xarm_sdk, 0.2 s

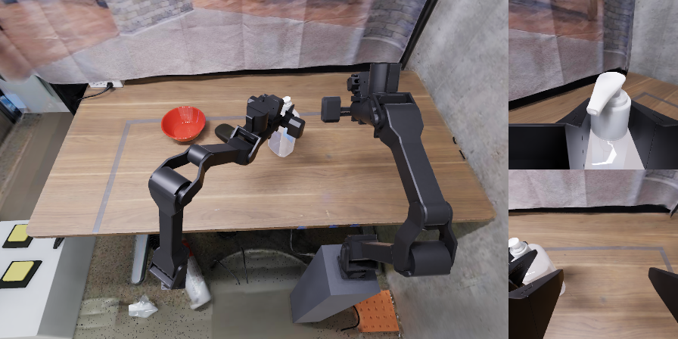R 354 -248 294, 79 2 -61, 2 -100 0, 85. L 448 -101 211, 78 -62 -10, -62 -79 0, 25. Camera -191 41 834, 55 -3 -84, -6 -100 0
right.set_servo_cartesian([353.8, -248.5, 293.9, -179.5, -52.5, 0.5])
right.set_gripper_position(838)
left.set_servo_cartesian([448.0, -100.6, 210.5, 177.9, -84.5, -36.1])
left.set_gripper_position(250)

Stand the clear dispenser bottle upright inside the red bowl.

right.set_servo_cartesian([353.7, -248.3, 294.2, -179.4, -52.6, 0.5])
left.set_servo_cartesian([447.9, -100.7, 223.2, 177.7, -85.0, -35.9])
left.set_gripper_position(75)
